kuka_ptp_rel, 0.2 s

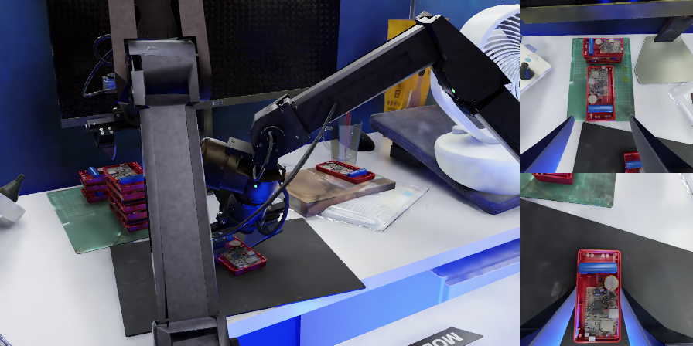R joints 57 134 104 -41 24 49, 343 92 17, 49 1 -87, 6 -100 2, 60. L joints -16 120 109 -45 -8 -12, 524 175 149, 56 -1 -83, -3 -100 0, 80. Camera -327 438 427, 81 -48 -35, -51 -86 -1

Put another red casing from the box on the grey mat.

R: PTP_REL {A1 0.11, A2 0.07, A3 0.07, A4 -0.06, A5 0.02, A6 0.12}
R: GRIP(46.9)
L: PTP_REL {A1 0.06, A2 0.10, A3 0.17, A4 -0.09, A5 0.06, A6 0.05}
L: GRIP(79.5)
